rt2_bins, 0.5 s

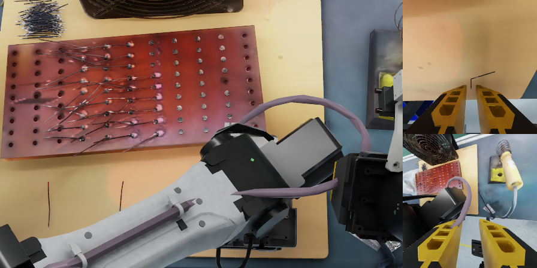R 238 -185 236, 41 22 -88, -1 -97 -25, 26. L 229 -74 21, 0 0 -100, -2 -100 0, 14. Camera 94 -89 864, 29 9 -95, 3 -100 -8

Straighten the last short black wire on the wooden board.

0 128 128 128 128 128 128 184 129 127 134 128 128 126 255
